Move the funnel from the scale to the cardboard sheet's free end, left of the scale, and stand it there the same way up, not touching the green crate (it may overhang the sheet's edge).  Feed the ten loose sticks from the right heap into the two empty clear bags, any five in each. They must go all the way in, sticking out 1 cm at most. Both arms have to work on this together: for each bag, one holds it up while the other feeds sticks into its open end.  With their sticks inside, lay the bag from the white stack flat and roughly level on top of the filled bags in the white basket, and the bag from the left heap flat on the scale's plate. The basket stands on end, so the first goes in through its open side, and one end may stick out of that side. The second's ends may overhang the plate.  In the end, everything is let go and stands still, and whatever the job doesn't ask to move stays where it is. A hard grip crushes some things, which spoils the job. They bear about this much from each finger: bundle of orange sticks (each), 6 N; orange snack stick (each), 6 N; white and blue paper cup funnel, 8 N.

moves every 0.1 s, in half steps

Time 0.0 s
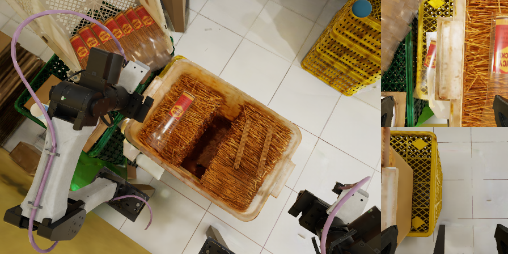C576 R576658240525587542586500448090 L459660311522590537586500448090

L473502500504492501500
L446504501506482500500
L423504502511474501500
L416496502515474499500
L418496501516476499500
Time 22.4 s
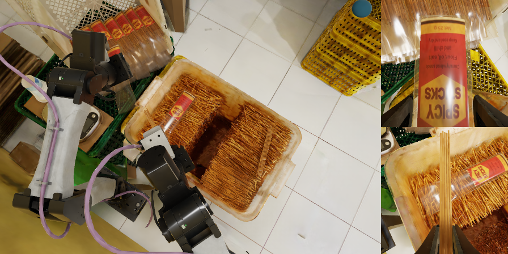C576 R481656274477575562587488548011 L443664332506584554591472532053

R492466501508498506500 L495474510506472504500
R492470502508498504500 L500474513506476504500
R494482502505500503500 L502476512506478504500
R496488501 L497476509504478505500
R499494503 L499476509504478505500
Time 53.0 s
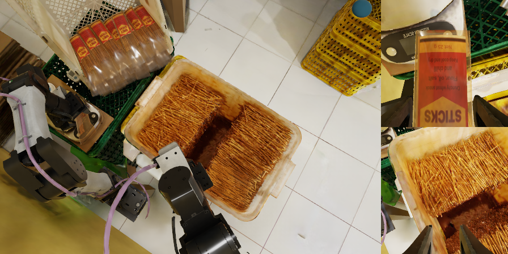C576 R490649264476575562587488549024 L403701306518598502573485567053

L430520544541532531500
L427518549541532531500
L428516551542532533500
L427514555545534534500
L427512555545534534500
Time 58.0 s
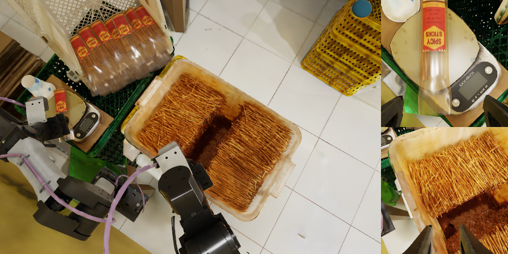C576 R490649264476574562587488549025 L383697301489585551597498524072

L503502497
hold
hold
hold
hold
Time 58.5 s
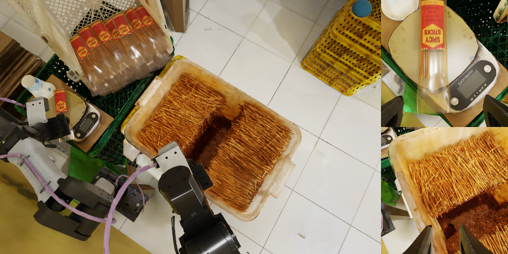C576 R490649264476574562587488549025 L384697301490586550597498524072

hold
hold
hold
hold
hold
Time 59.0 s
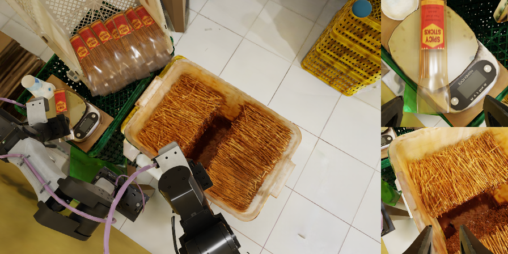C576 R490649264476574562587488549025 L384697301490586550597497524072

hold
hold
hold
hold
hold
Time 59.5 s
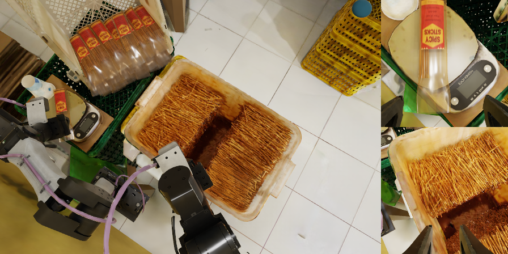C576 R490649264476574562587488549025 L384697301490586550597497524072

done
